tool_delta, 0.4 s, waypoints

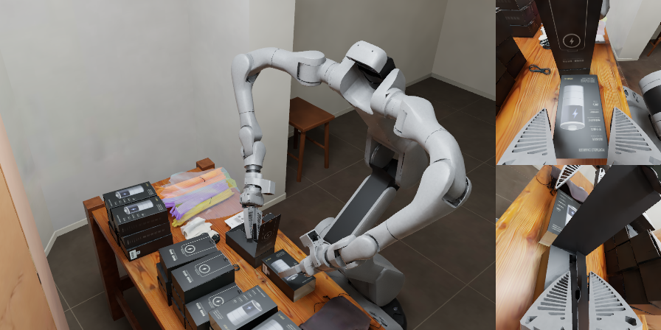R 18 1261 1376, -2 62 -78, -63 -62 -47, 30. L 162 1257 1210, -39 75 53, 80 0 59, 113. Base. Head 0 49. Camera 1353, 0 56 83, 100 0 0

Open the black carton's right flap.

R503499503500500500499 L500500500500500500501 B500500500 E500499
